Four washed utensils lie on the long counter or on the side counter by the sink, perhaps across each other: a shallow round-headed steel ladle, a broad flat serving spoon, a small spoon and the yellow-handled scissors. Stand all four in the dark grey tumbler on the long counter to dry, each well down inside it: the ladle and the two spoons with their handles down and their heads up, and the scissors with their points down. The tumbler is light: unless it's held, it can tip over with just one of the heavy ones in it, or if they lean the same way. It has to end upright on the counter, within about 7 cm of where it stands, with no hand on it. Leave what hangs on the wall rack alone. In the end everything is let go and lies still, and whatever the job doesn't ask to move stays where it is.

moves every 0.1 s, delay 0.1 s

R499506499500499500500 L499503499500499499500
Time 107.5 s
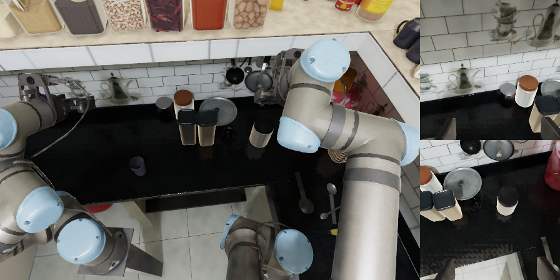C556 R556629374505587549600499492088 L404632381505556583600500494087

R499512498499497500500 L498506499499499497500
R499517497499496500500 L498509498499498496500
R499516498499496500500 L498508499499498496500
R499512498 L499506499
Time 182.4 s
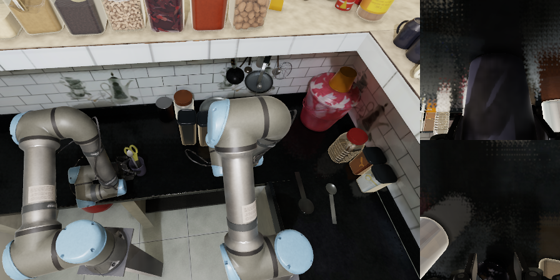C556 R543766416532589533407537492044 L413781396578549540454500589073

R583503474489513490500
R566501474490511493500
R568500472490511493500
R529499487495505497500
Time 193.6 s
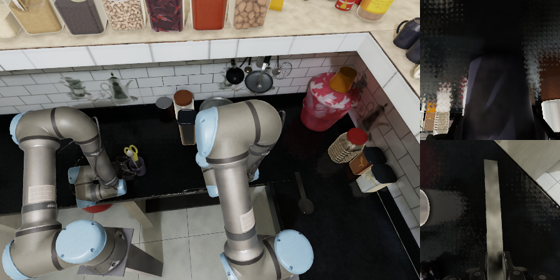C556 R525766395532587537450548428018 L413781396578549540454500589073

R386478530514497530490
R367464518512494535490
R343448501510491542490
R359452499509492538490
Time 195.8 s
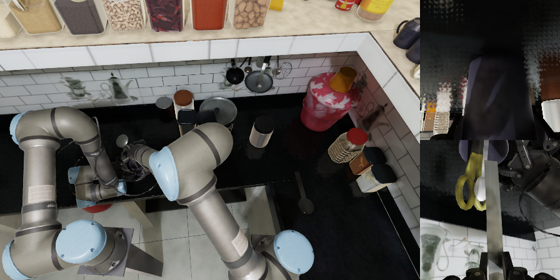C556 R409731394433554551439499421018 L413781396578549540454500589073

R499515500
R498517499499500498490
R498517499499500498490
R498517499499500497490
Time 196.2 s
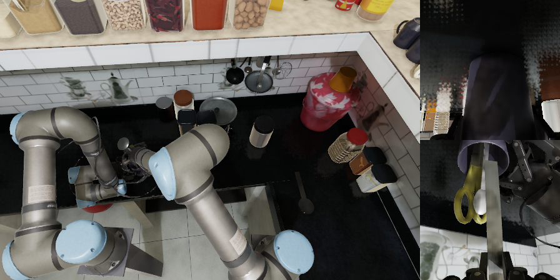C556 R408737394435557550439499421018 L413781396578549540454500589073

R499514500
R499514500499500498490
R498515500498500498490
R497517500498500497490
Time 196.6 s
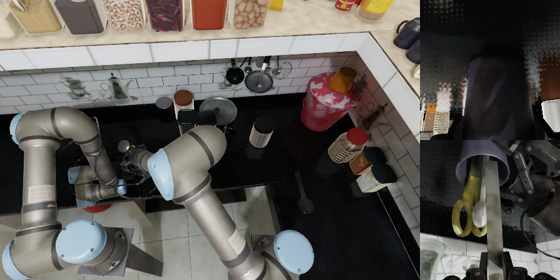C556 R408742394436559549439500421018 L413781396578549540454500589073

R498511500
R498511501498500498490
R498513501498500497490
R498513501498500497490
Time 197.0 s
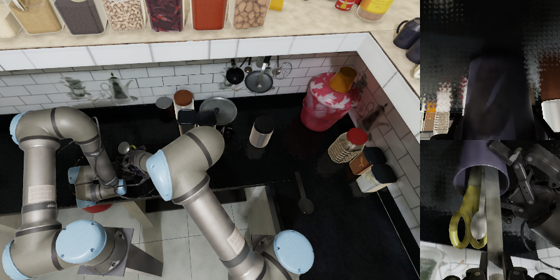C556 R407746394438562548439500421018 L413781396578549540454500589073

R498513501498500497490
R497513502497500497490
R496515503497500496490
R496515502497500496490
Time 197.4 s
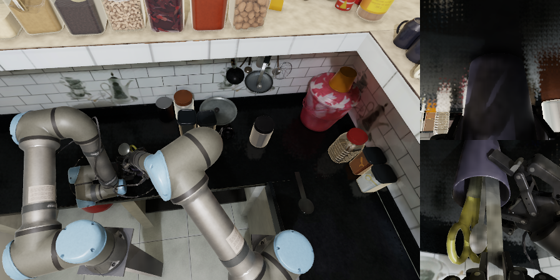C556 R406751395440566546439500421018 L413781396578549540454500589073

R497515502498500496490
R497515502497500496490
R498511501
R499509500
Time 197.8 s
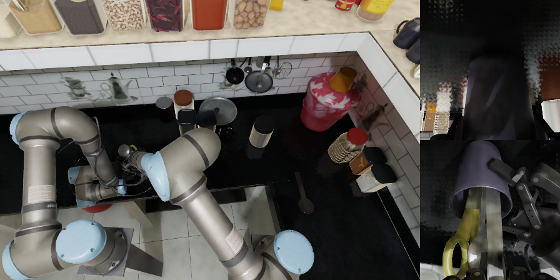C556 R405756395443570544439500421018 L413781396578549540454500589073

R500505500500500500524
R500502500500500500524
R499500500500500500524
R500500500500500500516
